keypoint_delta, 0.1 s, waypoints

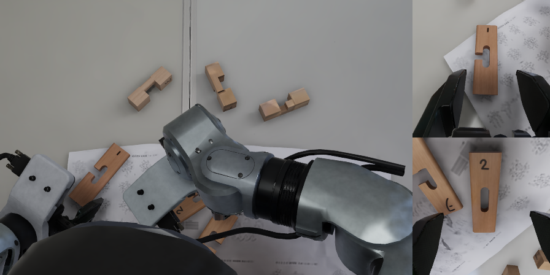R -3 695 195, 3 100 1, -56 1 83, 76. L -155 699 187, 45 65 61, 81 0 -59, 47. Camera 737, 0 94 35, 100 0 0

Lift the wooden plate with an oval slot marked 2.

R495515495479500530521500470 L494511500495498504509498496
